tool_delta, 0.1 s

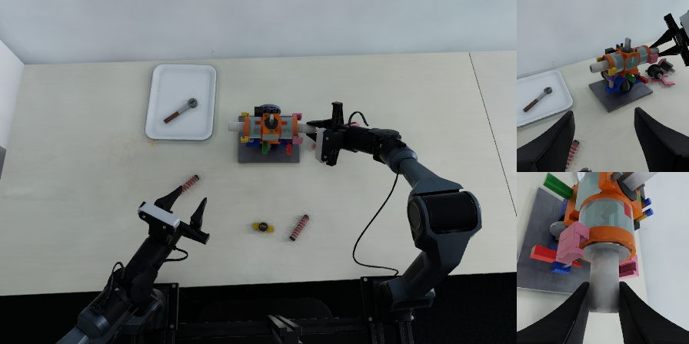R 152 856 430, -70 51 50, 0 -69 72, 24. L -142 784 220, 43 24 87, 90 0 -44, 61. Camera 993, 1 94 34, 100 -1 0

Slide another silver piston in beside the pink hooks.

R503502504500501499476 L500500500500500500501
